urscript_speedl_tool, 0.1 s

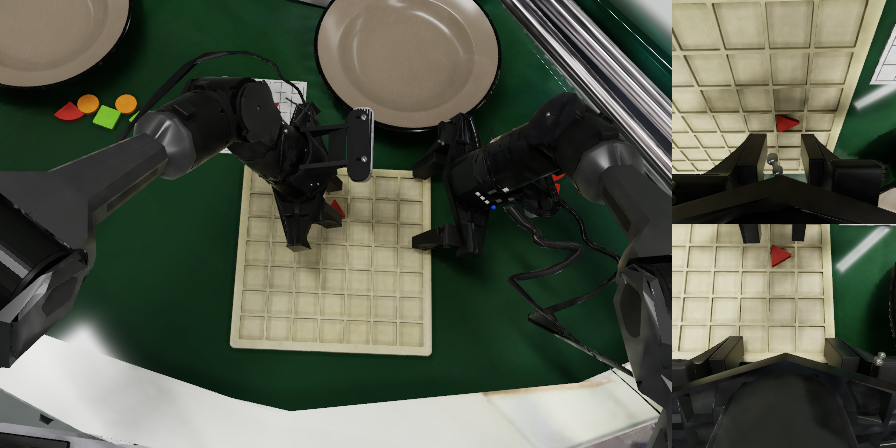R 147 844 356, -51 86 1, 3 0 100, 76. L 36 824 352, 47 88 -2, 5 0 100, 28. Camera 865, 5 93 36, 100 -5 0

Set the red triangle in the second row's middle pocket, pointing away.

speedl(in_tool([0.100, 0.034, -0.136, -0.37, 0.12, -0.22]), a=5) # right
rq_move(24) # right
speedl(in_tool([0.002, -0.006, -0.004, 0.00, 0.00, 0.00]), a=5) # left
rq_move(170) # left
